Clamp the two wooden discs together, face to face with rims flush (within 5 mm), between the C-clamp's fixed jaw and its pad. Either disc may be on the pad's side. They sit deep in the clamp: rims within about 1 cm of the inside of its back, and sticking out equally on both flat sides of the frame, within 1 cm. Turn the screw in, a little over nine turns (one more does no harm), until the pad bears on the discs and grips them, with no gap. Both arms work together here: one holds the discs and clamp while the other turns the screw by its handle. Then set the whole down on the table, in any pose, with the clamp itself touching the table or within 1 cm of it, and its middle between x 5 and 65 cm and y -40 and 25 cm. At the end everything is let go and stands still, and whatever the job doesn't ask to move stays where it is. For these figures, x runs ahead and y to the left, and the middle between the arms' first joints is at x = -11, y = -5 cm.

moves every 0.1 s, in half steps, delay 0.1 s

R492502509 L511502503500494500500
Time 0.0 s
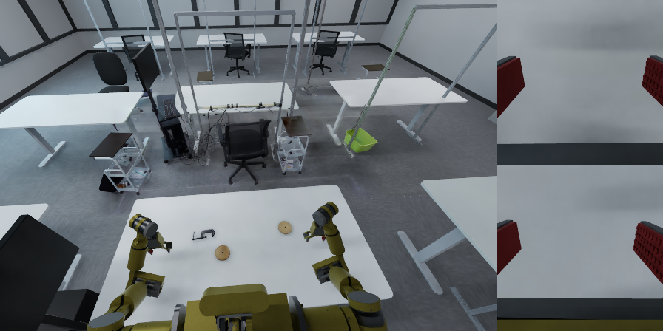C546 R595788374501600501600499505085e608758330 L375788356498600499599502512085e369759311

R489504517 L521500504500488500500
R473510537 L548504507500476500500
R456514555499500501500e503474525 L570508511501466499500
R441518574e495462537 L592510513501458499500
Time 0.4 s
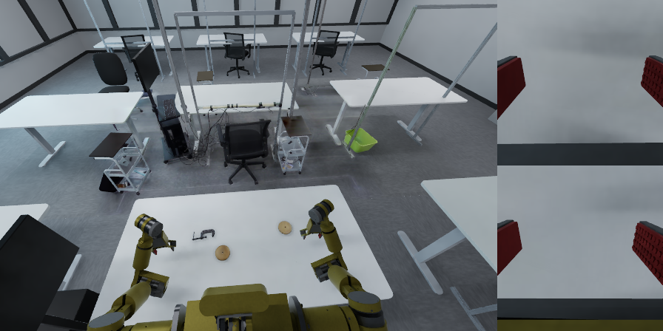C546 R589789380500600501600499506084e606756332 L382789358499600500597501526084e376760313

R436520585499498499500 L608512514500450500500
R427520591 L615512515501448499500e581502508
R426520592 L615512515501450499500e572498505
R427522591499500501500 L609512516500450500500
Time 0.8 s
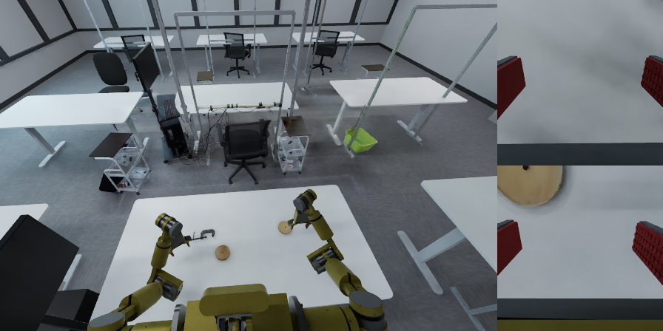C546 R574793398501600501600499507084e600746341 L404792361499600500579501561084e394761314

R426524590499498501500 L612512516501448499500
R444534568 L614514514500448497500
R460542548 L612514513499450499500e557484501
R482540522e496478510 L611512514500448500500e531480511
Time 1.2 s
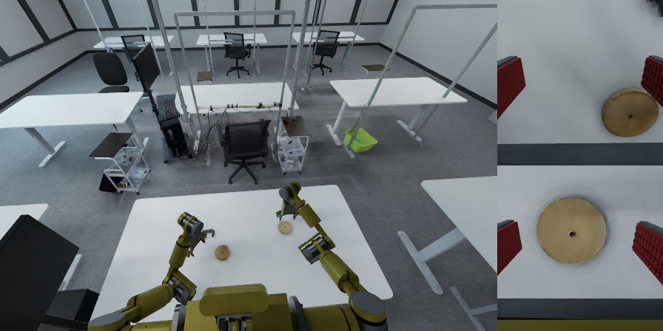C546 R560800415500600501600500509084e590734348 L428796364500600500549500587084e411759313

R499530504e513494504 L604514516500446500500
R508516500 L584526513501460499500
R504506498 L562538510500474500500
L530536503500488500500e480500509
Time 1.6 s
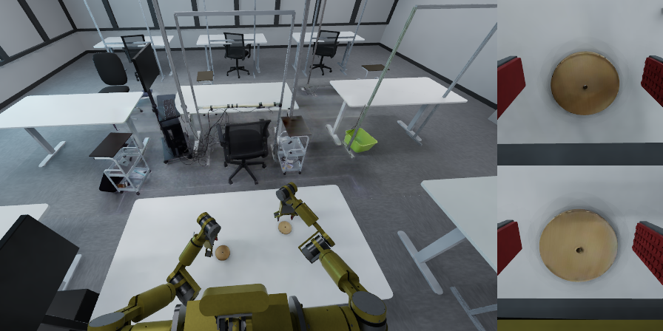C546 R559805417500600501600500510084e589732349 L448801367501600501516499599084e415756315

L506530500
L494518500
Re511496503 L497504500e489498506
Re511496503 Le490494507
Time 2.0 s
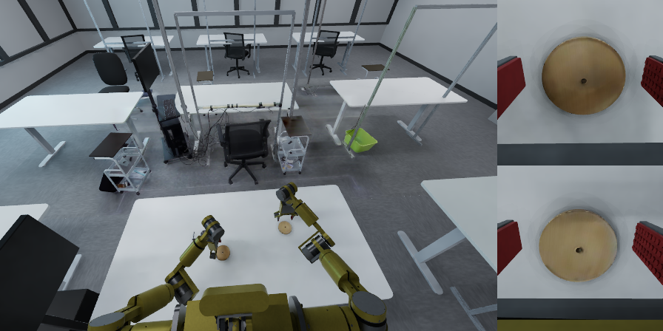C546 R559805417500600500600500509084e590732349 L451806367501600500514500599084e413757315

R504500501 L497498503
hold
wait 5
R500510503 L496510502
R500520503 L492520503
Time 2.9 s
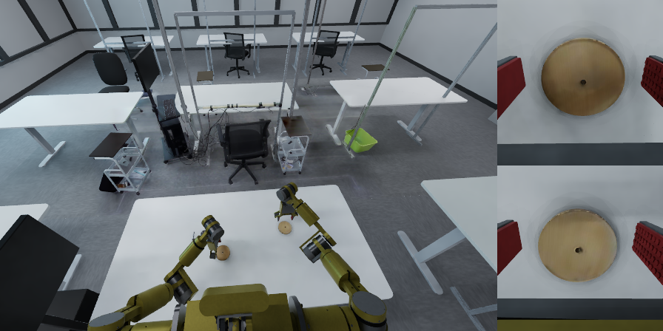C546 R559806417500600500600500508084e591731350 L451806367501600500514499599084e411757316

R502534504 L489534503
R502546507 L487542505e452502510
R500540503 L490536502e447498516
R500530500 L489528503
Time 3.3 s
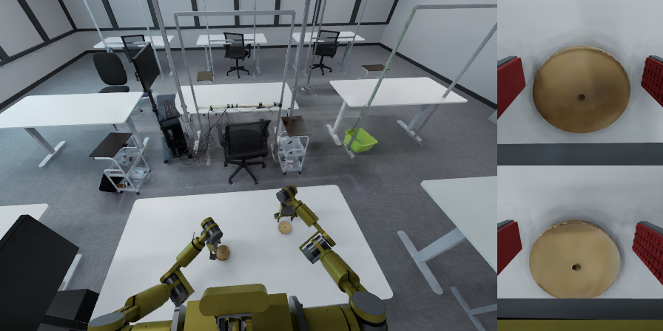C546 R560812418500600500600500508084e590732349 L450812368502600500514500599084e407759316

R501524499e510500501 L497524500
R501524496e513502501 L501524499e479496508
R504514493 L507514498e479490513
R502506486 L508504500
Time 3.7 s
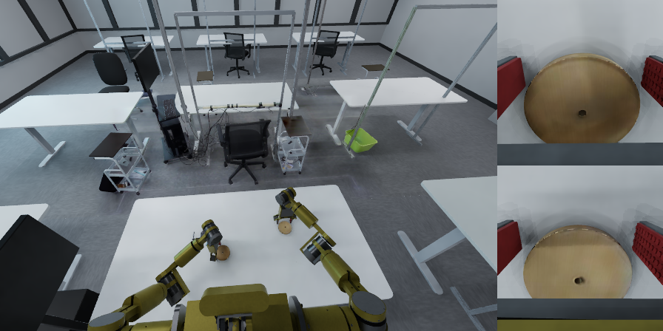C546 R559818418500600500600500508084e591733349 L450818368501600500514500599084e401759317

R501502490 L508500500
hold
hold
hold
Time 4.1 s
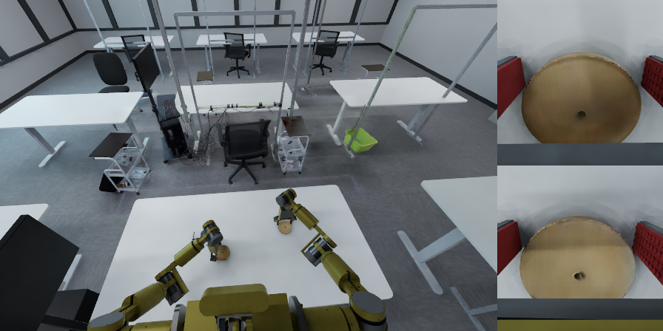C546 R559818416500600500600500508084e592735348 L450818368501600500514500599084e401758318

R501500493 L507502498
R503498489 L514502497
R504500487 L515500495
R503502489 L514500497e496488513
R501502487500500500495 L511500500500500500495e492486514
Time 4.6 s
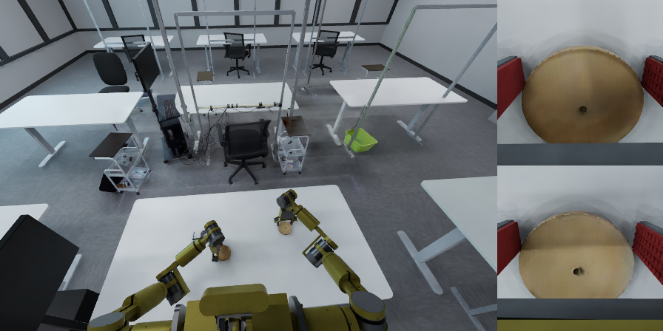C546 R559818414500600500600500508084e594737347 L453818367501600500514500599084e402757318

R500500489500498500495 L507500501500500503495
R500500494500498500495 L506500500500500500495
R500500497500500500506 L503500500500500500492
R501492499 L500490500500500500495
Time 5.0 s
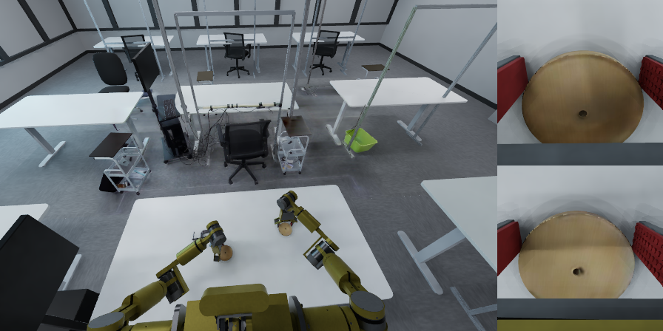C546 R559818412500600500600500509083e595739346 L454819367500600500514500599081e402756320

R500484500 L500478500500500500495
R491468495 L521468495500500497506e505482515
R486454489e507486507 L544462492500500494500e515478517
R455462471e494502500 L576476487500500489500
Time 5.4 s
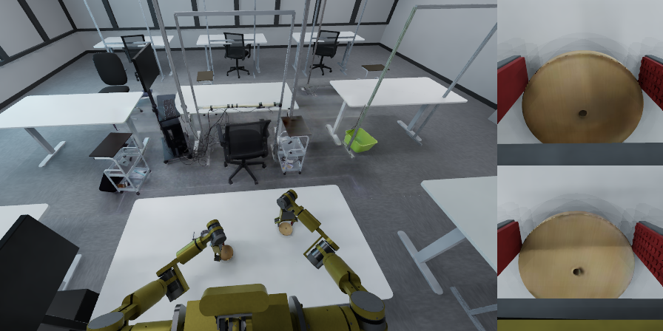C546 R559813411500600500600500509083e595738346 L457814367501600500513500599081e403754321

R432478452 L604492480498500484500
R415486441 L614498476497502483500
R414486440 L615498474497502483500
R415486441 L600504479497500486500
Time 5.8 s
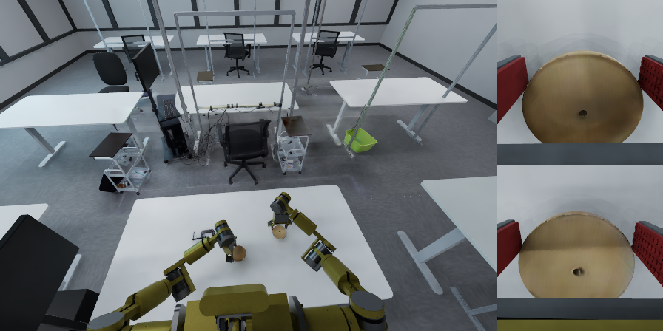C546 R545808401500600500600500508083e591741345 L479811363513599499514499599081e412752321

R418488441 L583508482497500489500
R432490452 L546520489
R445492462 L511528497
R463494475 L500524497
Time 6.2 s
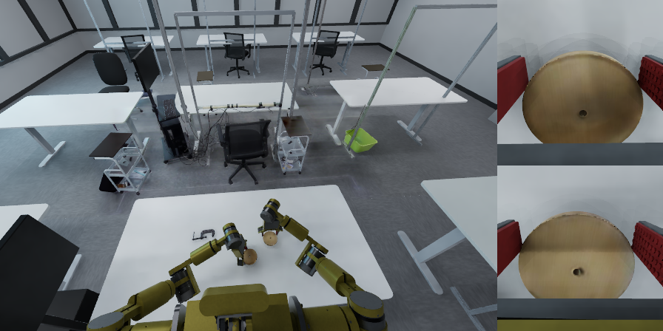C546 R530806390500600500600500508083e583744343 L493814360520598497514500599081e418750320

R476496485 L499518499
R490498493e507492507 L500510500500500500514
R497500497e512492508
hold
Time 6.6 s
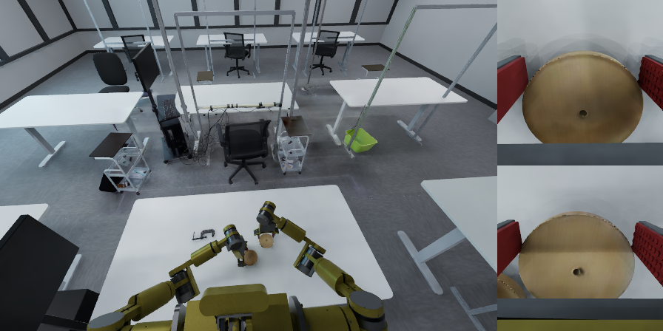C546 R525805387500600500600500509083e580743343 L494817359520598497514500599081e418751319

hold
hold
L500502500
L500506500
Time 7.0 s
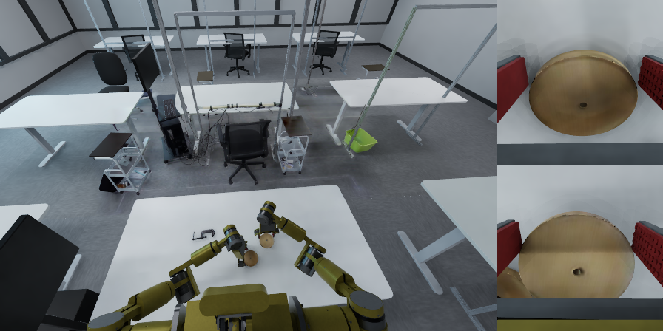C546 R526805387500600500600500509083e581743343 L494817359520598497514500599081e418752319

L499506501
L499504501
hold
Re509494505
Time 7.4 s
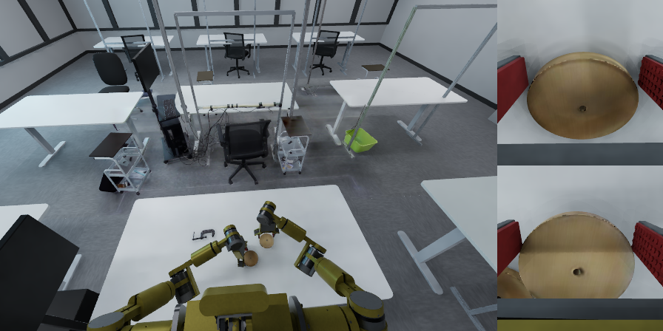C546 R526805387500600500600500509083e581743343 L494818360520598497514500599081e418752319

Re509494505
hold
hold
hold
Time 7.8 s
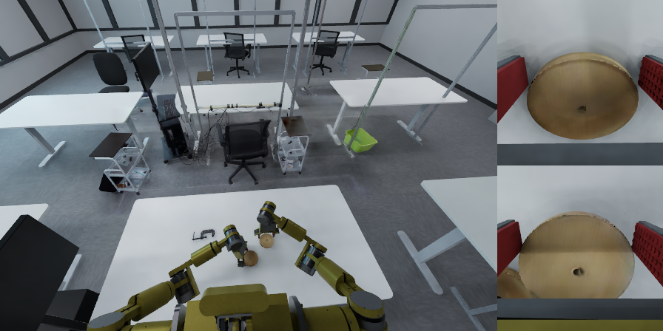C546 R526805387500600500600500509083e582742344 L493818360520598497514500599081e417752319

L492496500
L486492500
L479474502
L473456505
R496500496 L459440517504512501495
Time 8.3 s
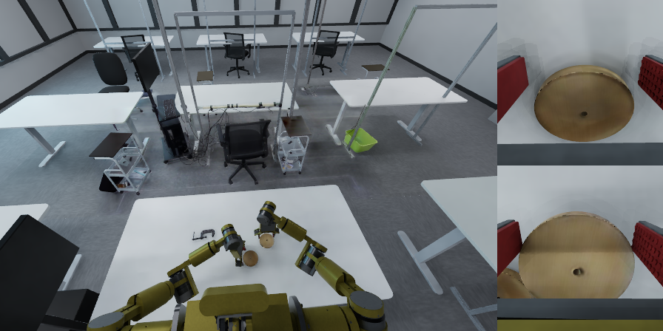C546 R526805387500600500600500509083e582742344 L489815360519598497514500599081e415752320

R493500493 L447432524506522503495
R488500486 L446448531511548505495
R484500479 L447466535517574508492
R474500470 L446474540517580511492e457450539
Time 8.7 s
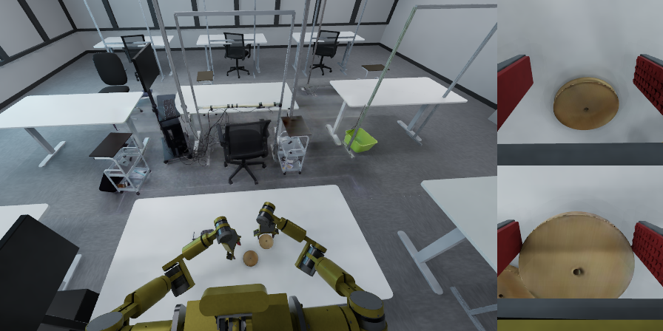C546 R524805385500600500600500508083e581743343 L479803365516599498542495591075e409746326

R468500464 L443478542517578511493e458454535
R461500457e483508492 L442478544516578509500
R456498450e477510489 L442480544516578509500
R453498445 L443484545517578511500
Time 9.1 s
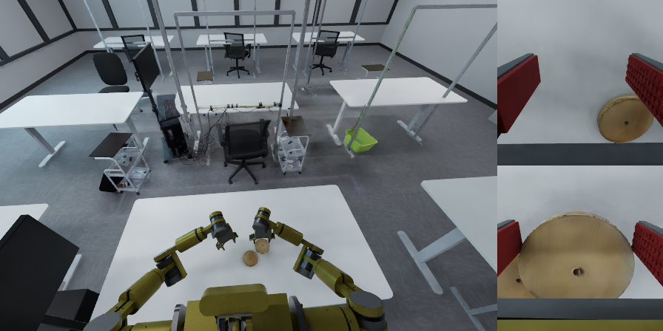C546 R517805377500600500600500508083e577745342 L467799373509600503587491548067e400738332

R448500442 L442488544517580511500e465498502
R449500443 L443490542513580507500e463506498
R452500446 L446494540506578503500
R459504453 L442496541503580503500
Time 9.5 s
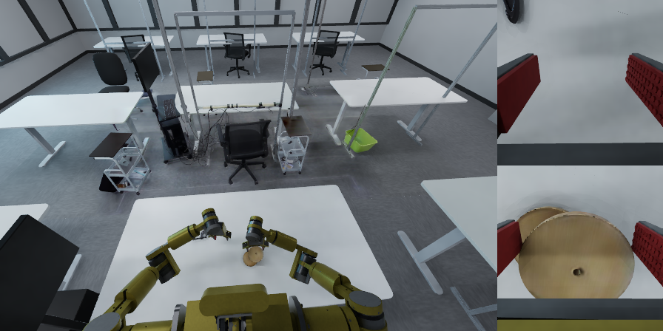C546 R507805365500600500600500508083e570747338 L456797382507599509599494486067e392735334

R466510460 L442496541503580503500e466488504
R481520476 L440500543503580503500e476494499
R491526492 L446502540503580503500
R497520497 L447504538503580503500
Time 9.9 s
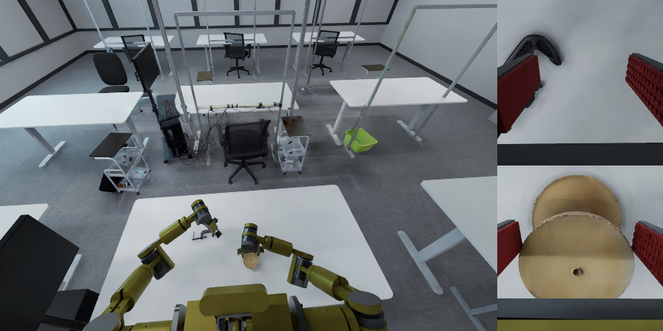C546 R501807359500600500600500509083e566749335 L444796390510599506571497429067e384731335

R500514497 L450504538503580503500
R500506500 L456504532503568503500e503486506
R500502500 L463504528501554501500e511494503
Re497508492 L479514516500526500500
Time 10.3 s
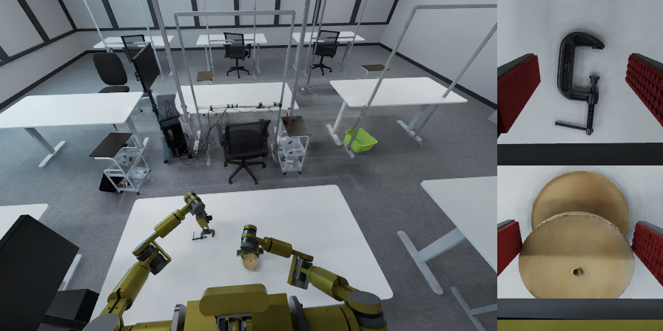C546 R501809358500600500600500509083e566750334 L433797398510599503522500402067e381726336

Re497508492 L488520510
L494512503
L499504499
hold
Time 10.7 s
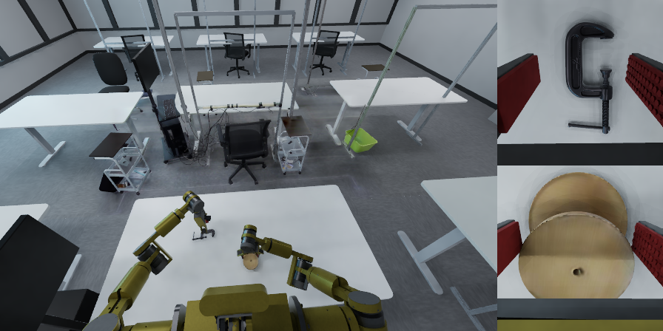C546 R501810359500600500600500509083e565751334 L431800399511599502516500401067e381726336

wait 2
R500502508 L494510503500500500495
R499506518 L486522503500498500495
R499510530 L480534503500496500495
R499512535 L475542503500496500492
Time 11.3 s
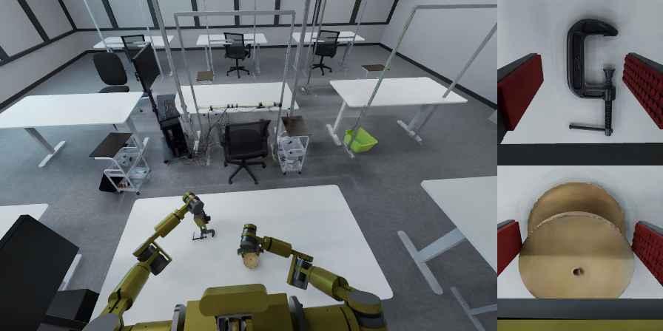C546 R501811361500600500600500509083e566750334 L430803400511599502516500401062e381727336

R501512523 L480538503500496500492
R502514510 L487532502499498501492
R500514503 L494526500499500501492
R501514501 L500522500500500500492e508516494
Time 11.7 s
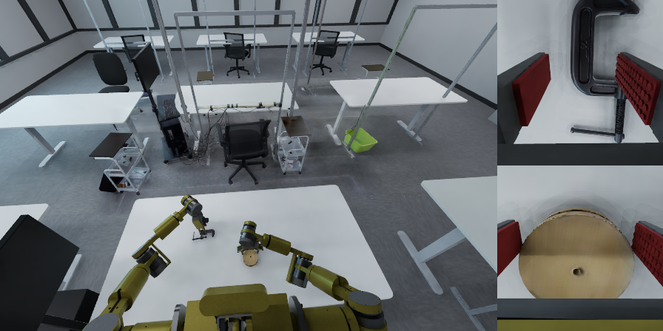C546 R501813365500600500600500509083e565749335 L426810401510599502519500402051e379730334

R500508500500500500514 L503520500500500500492e508518494
L504520498499500499492
R500504503 L501510499500500500492
R500506506 L500502500500500500493
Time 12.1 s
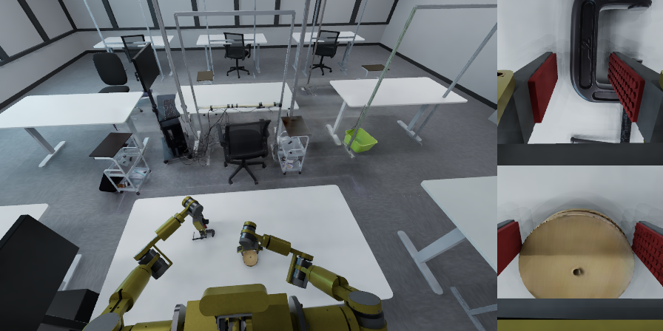C546 R500815365500600500600500509083e566749335 L426814401510599502519500402038e381733334

R500504514
R499502521
R498510514
R502518504
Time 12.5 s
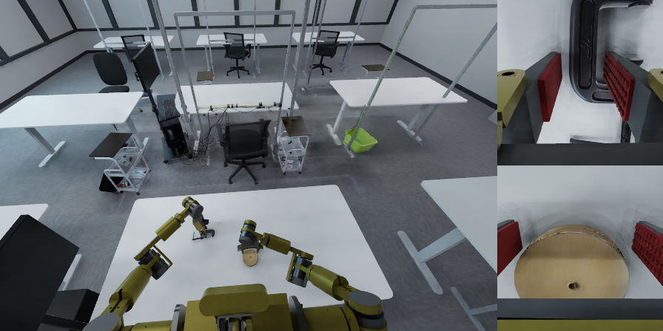C546 R501816369500600500600500509083e566749336 L426815401510599502518500402034e381733333

R501512493
R502504486
R501502484
R501502484
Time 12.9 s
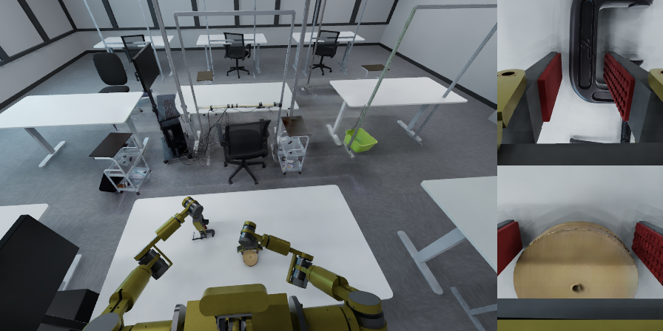C546 R500818367500600500600500509083e566750335 L426815401510599502518500402034e381733333

R501500484e497516486
R502500486e497516486
R501502487499500501495
R500500489500500500495
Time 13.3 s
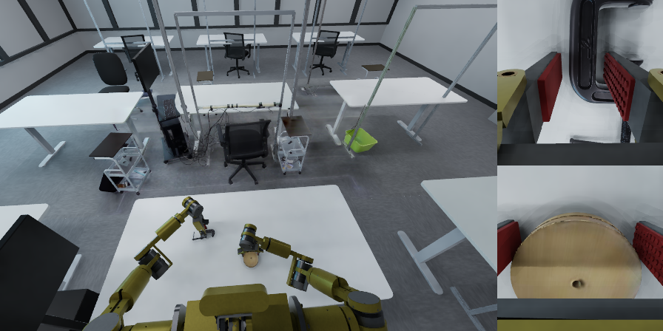C546 R501818364500600500600500509083e566752333 L426815401510599502518500402034e381733333

R501500493500500500495
R500500497500500500506
hold
hold
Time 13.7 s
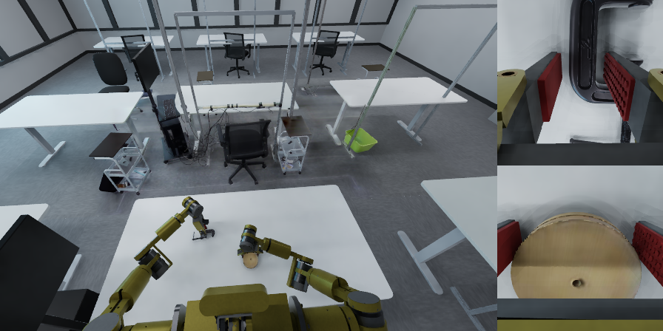C546 R501818363499600500600501509083e566753332 L426815401510599502518500402034e381733333

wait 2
R500500500500500500490 L500502500
L501504501
L504504501500500500466
L504504501500500500466
R500496500 L501504499500500500478
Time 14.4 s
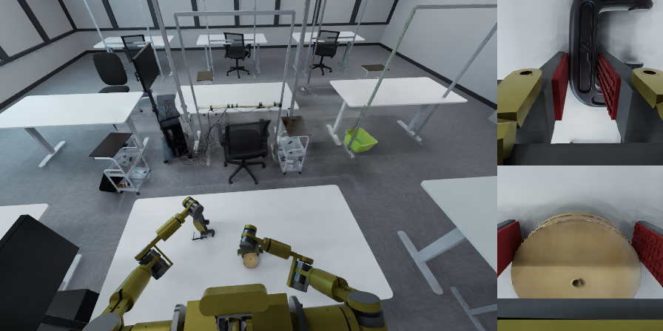C546 R501818363499600500600500509082e566753332 L426815401510599502518500402022e381733334

R500494500 L500502500500500500480
R500486500 L500500500500500500480
R500480500 L500500500500500500480
R504476510504500501490 L500488500
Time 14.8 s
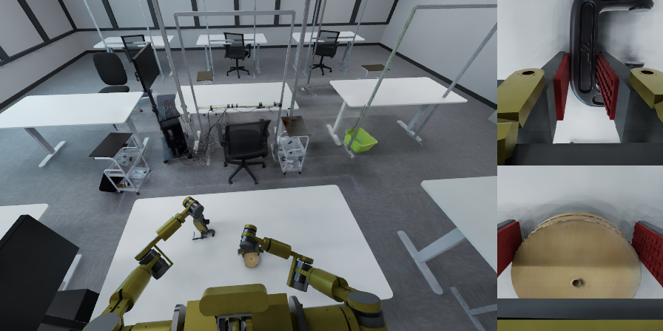C546 R502816363500600500600500509082e566753333 L427815401510599502518500402021e381733334

R508474518507500501490 L500474500
R512472528510500501490 L508452494500490500490
R518472536513500501490 L515436487500478500490
R519472538513500501490 L537454469501454499490
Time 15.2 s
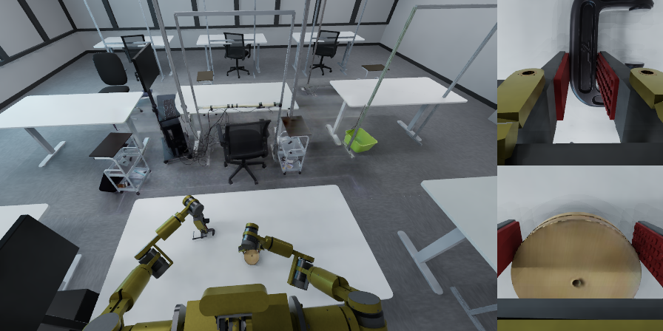C546 R503811367499600506600501509082e567751334 L428809400509600502524500403021e382732334

R519474538513500501490 L554476455503432500490
R518478533511500500490 L562486446500428500490
R516480529510500501490 L566484445500428500490
R512484522507500501490 L566484445500428500490e560544480
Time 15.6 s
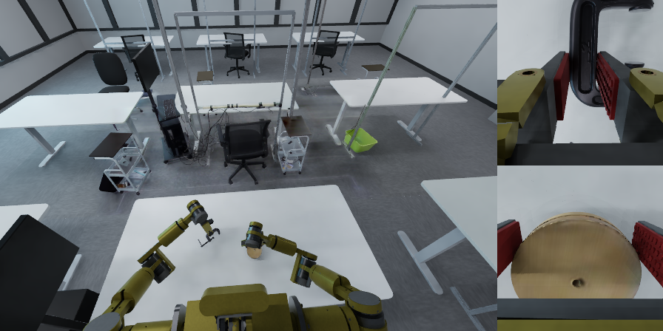C546 R507805374498599514600500508082e571751336 L438802391507600507569500428021e385739331

R510488518506500500490e501504496 L566486445501428499490
R506490514e497506494 L569488444500428497490
R504496507503500500490 L568488443499428499490
L558490450490438499490
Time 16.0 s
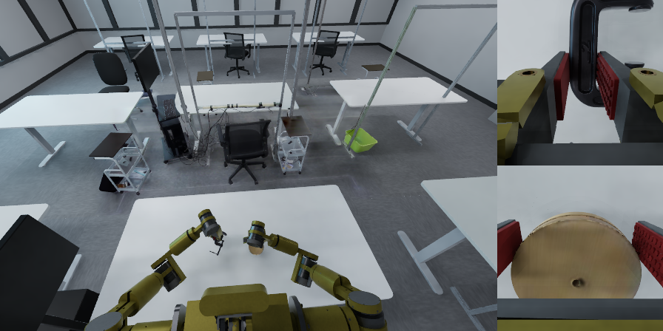C546 R509803378499598518600500508082e572751336 L451799379502600510597500477021e398746327

L551492458480450498490e546474510
L533494474483466498490e515466519
L517494488491482497490
L507498493496492499490
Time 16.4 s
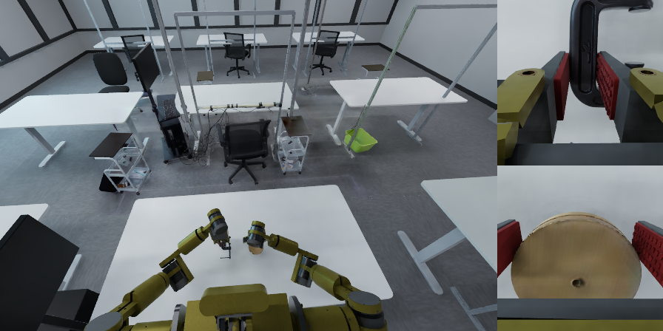C546 R509803378498598519600500509082e572751336 L460798372502600500600498510021e407743328

Le496494504
hold
hold
hold
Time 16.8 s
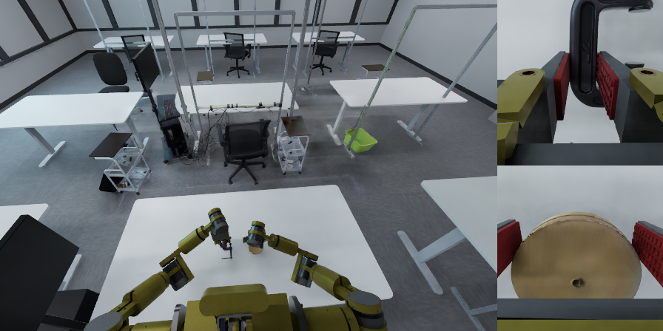C546 R509803378498598519600500509082e572751336 L461797371502600499599498511021e408742328

hold
L506500497496494499490
L511500491493486496490
L522496480486472492490
L533494471477462489490e495480511
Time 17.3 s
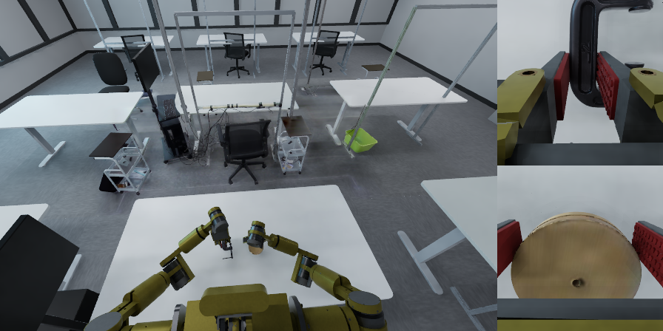C546 R509803378498598519600500509082e572751336 L462797370504600495598497520021e408742328

L546494461470452482490e485486510
L547492459467442480490
L554494455468438473490
L557498452469438468490e462568461
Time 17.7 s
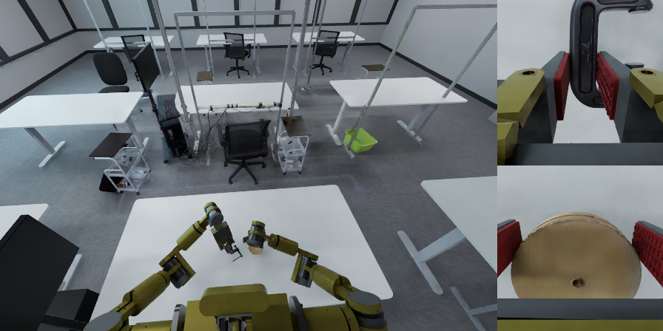C546 R509803378498598519600500509082e572751336 L472796362523595479581493558021e407744327

L555500450475440462490e445588442
L550502453481442462490
L550504453485444464490
L548502455488446464490e464600378
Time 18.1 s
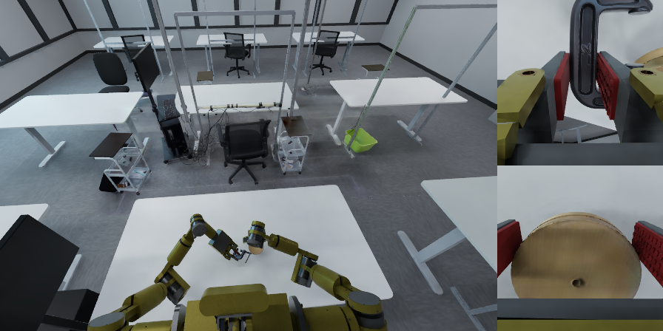C546 R509803378498598519600500509082e572751336 L485795352558580482545488589021e400762312

L543504458493452463490e460586371
L536508459499458469490
L540506461499462469490
L544504462499466466490
